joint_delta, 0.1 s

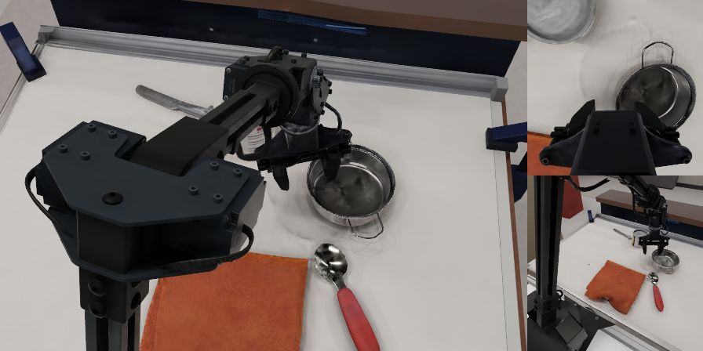R joints -12 24 7 -4 55 -30, 357 -93 53, 4 -11 -99, 31 -94 11, 41. Camera -21 -105 596, 56 9 -83, 15 -99 0

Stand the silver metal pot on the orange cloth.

R491524517500455493501
